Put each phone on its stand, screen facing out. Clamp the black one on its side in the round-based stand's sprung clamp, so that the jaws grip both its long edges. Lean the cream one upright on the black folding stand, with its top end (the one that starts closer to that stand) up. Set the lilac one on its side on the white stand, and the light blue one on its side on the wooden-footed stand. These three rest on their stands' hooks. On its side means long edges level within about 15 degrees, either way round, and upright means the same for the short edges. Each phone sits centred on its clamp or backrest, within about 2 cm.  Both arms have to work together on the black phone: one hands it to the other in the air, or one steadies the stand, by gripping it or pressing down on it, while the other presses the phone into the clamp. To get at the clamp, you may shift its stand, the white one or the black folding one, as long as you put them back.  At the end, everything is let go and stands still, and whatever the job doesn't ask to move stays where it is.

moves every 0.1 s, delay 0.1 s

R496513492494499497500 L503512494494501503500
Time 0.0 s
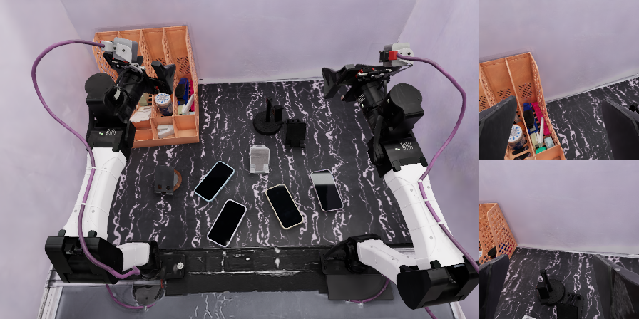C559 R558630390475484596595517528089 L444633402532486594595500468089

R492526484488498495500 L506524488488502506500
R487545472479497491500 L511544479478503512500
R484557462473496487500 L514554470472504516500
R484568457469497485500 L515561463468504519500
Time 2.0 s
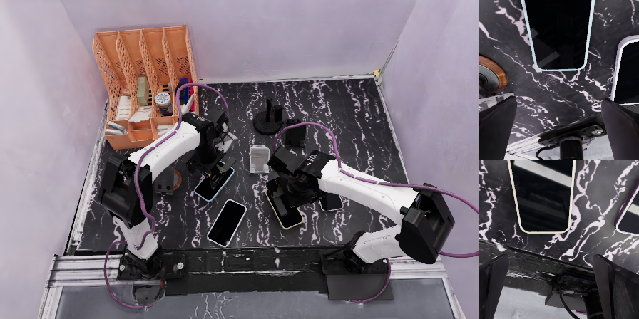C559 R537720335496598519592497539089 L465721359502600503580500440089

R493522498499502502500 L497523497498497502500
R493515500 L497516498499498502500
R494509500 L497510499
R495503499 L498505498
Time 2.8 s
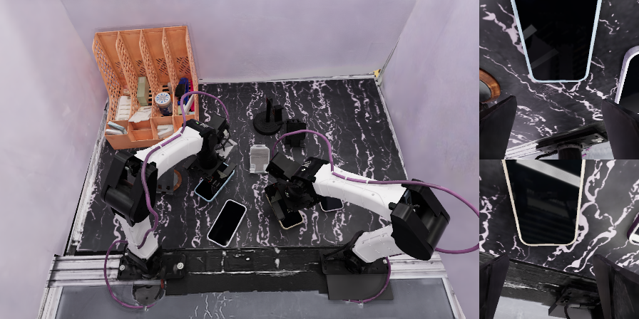C559 R536726335494598518592498538089 L465727359502600503580500441089

R499502496 L495503495498498503500
R499502496 L495503495498498503500
R499502496 L495503495498498503500
R499502496 L495503495498498503500
R500502496 L496502495498498502500
R501502497 L497502496
R501501498 L498501498
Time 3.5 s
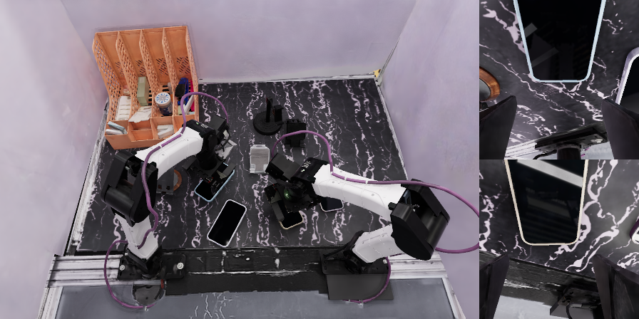C559 R535727334494598518593499538089 L465727358500600502581501442089

L499500498
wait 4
R498512501500500501500 L499512499
R496522502 L499522499499501500500
R496523502501500502500 L500523499
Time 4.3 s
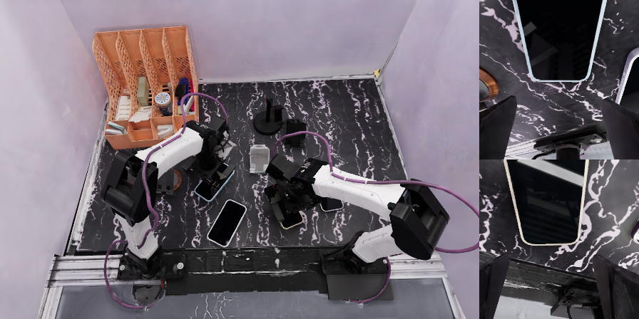C559 R536728333495598517593499537089 L464729358500600502582501442089

R493521504502500503500 L502523502
R490516506503500505500 L504518506
R489514507503500505500 L504517506502501498500
R491513506503500504500 L504516505
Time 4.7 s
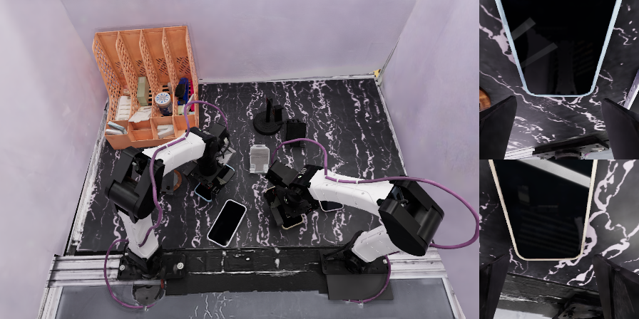C559 R535735333494599516593499538089 L464736357499600500582501442089

R493511505503500503500 L503513504
R494509505502500503500 L503511504
R495507505 L503508504
R496507504 L503509503
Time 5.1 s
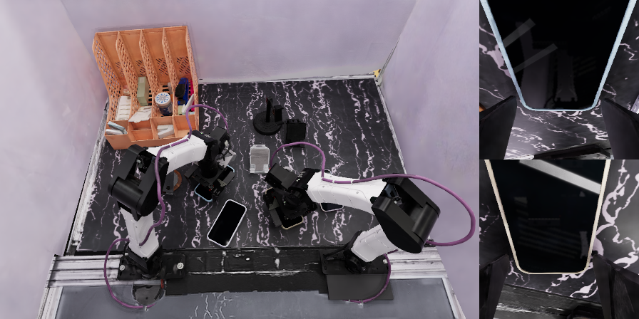C559 R534739333493598517593500538089 L464740357499600500582501442089

R497508504 L502510503
R498507503 L502509502
R498506503 L501507502
R498506503 L501506501
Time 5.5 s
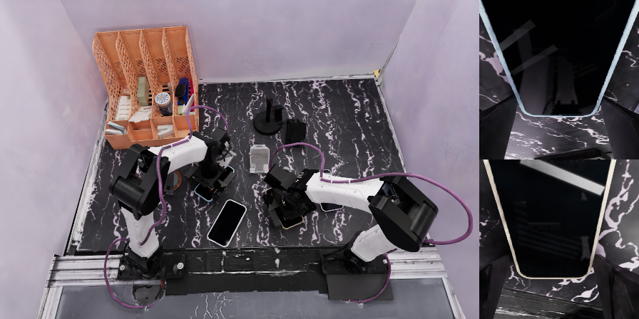C559 R534740334492598517593501538089 L464741357499600500582501442089

R498506503 L501506501
R498506503 L501506501
R498506503 L501507501
R498506503 L501506501
R498506503 L501507501
R498506503 L501507501
R498506503501500501460 L501507501500502499460
R498506503501500501460 L501507501500502499460
R498506503501500501460 L500506501500501499460
R498506503501500501460 L500506502500501500460
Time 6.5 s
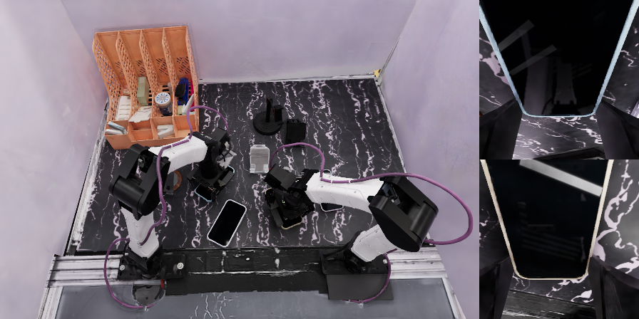C559 R534740334493598518593500538076 L464741357500600500582500442076

R498506503501500501460 L500506502501501500460
R498506503501500501460 L500506502501502500460
R498489503 L500490502
R498472503 L500475502
R509454511506501503490 L493452504504505501490
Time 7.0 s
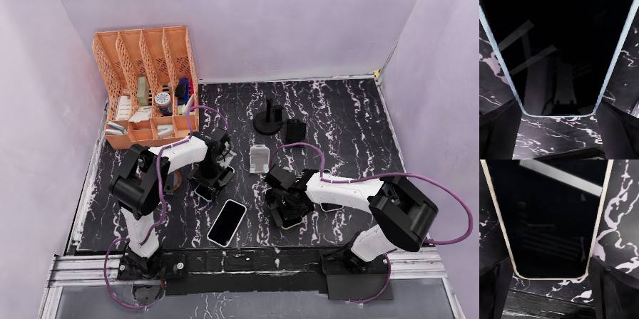C559 R534740333493598517593500538076 L464741357500600499582500442076

R519437521511502506490 L488429507507509502490
R537446540522503511490 L475428514516518504490
R554463554529504512490 L462436517522526506490
R560474563534504510490 L448453516525532509490
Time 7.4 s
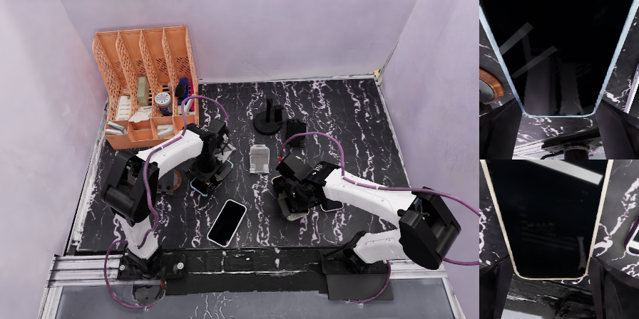C559 R540727339486595527595504532076 L461727358497600506577506436076

R556475568537504507490 L441467515525534513490
R537460580543503508490 L441473520526536514490
R524447592548503508490 L447471528529537513490
R506442600551505507490 L450467534532538512490
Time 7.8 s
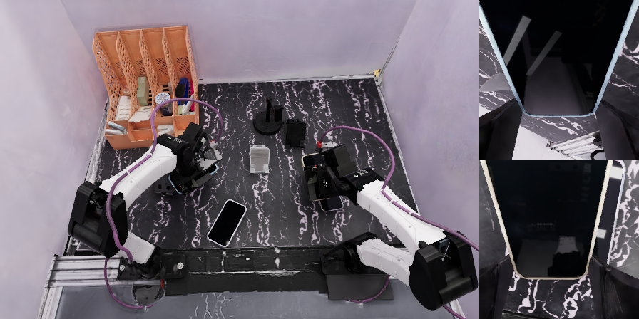C559 R560724354486584553598504519076 L444720357492596525554525420076

R492439604551507506490 L452465536533539512490
R476440606549510504490 L454463536534540513490
R465439604548513504490 L457462537534541514490
R461437601548516505490 L464466537533541513490
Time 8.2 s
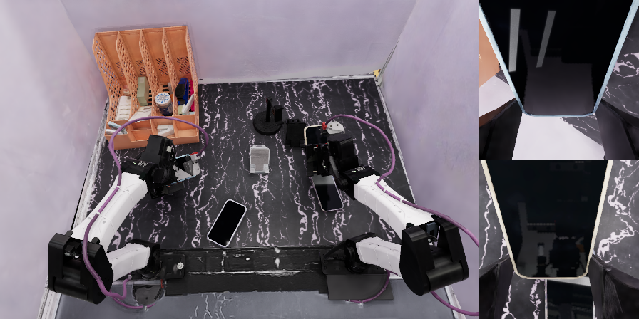C559 R557720377487563576599501516076 L425715360493587549526549417076

R462427602549519508490 L469468537532542512490
R475431585545518510490 L486481534527535509490
R487442565539516511490 L500491531522529507490
R499455540531512510490 L512496528518522505490
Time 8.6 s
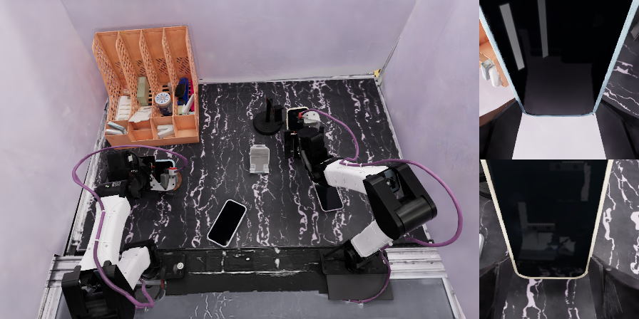C559 R545721398494544590600496508076 L411715363500578563501563422076

R502466528525509509490 L513496525516516503490
R502467520520507508490 L508487524515510502490
R502467515517505506490 L506481523515507501490
R502464514515505506490 L505476521514506500490
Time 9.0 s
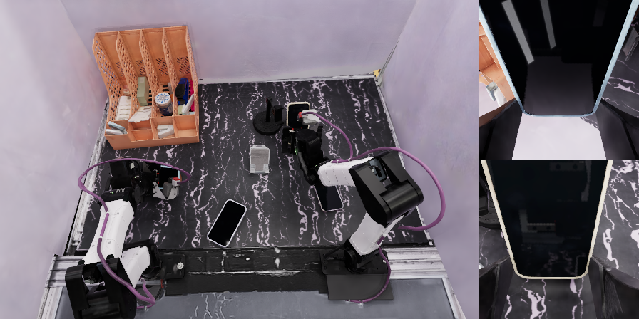C559 R545721403498533594600498503076 L413721365506576565490565425076

R501464513515504506490 L505477519513506500490
R501466512513504505490 L505479517511506500490
R501467512513504505490 L505480516511505500490
R502468511512504505490 L505480515511505499490
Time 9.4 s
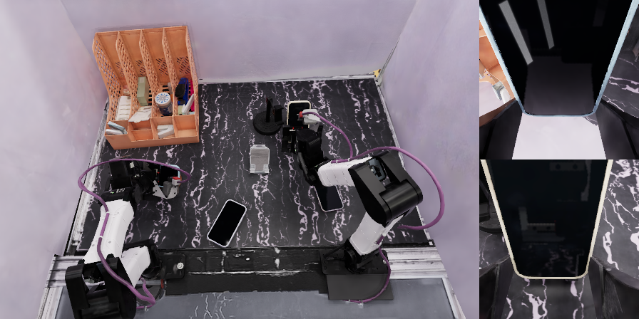C559 R545720404498531595600499502076 L413720366507574567489567427076

R501468511512504505490 L505480515511505499490
R501469511512504505490 L505481515510505499490
R501468511512504505490 L504481515510504500490
R501468511512504505490 L504481515510504500490
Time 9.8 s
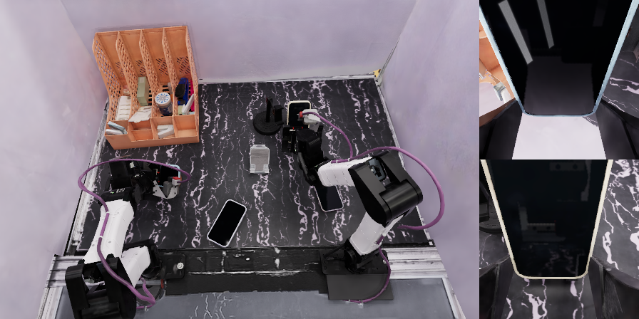C559 R545720404499531595600499502076 L413720366507574567489567427076

R501468511512503505490 L503481515510504500490
R501468511512503505490 L503481515510504500490
R501468511512503505490 L504481515510504500490
R501469511512503505490 L504481515510504500490
R501469511512503505490 L503481515510504500490
R501469511512503504490 L503481515510504500490
R501471510511503504490 L503481515510504500490
R501472510511503504490 L504481515510504500490
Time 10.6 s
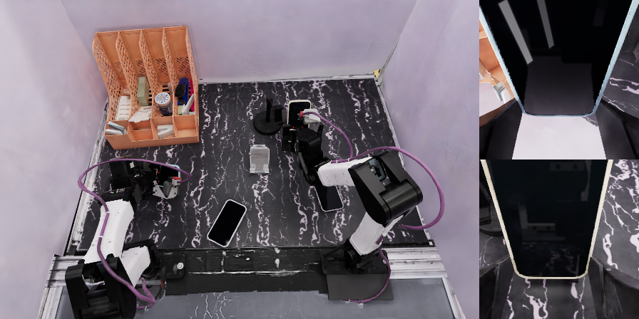C559 R545719404499530595600500501076 L413720366507574567489567427076

R501472510511503504490 L504481515510504500490
R501472510511503504490 L503482514510504500490
R501473509510503504490 L503483512509504500490
R501474509510503503490 L503484512509504500490
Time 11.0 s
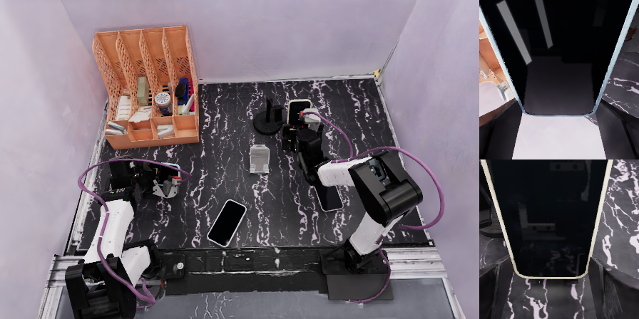C559 R545719404499529596600500501076 L414719367508573568488569428076

R501474509510503503490 L503484511508503500490
R501474509510503504490 L502484511508503500490
R501474509510502504490 L502485510508503500490
R500474509510502504490 L502485510508502500490
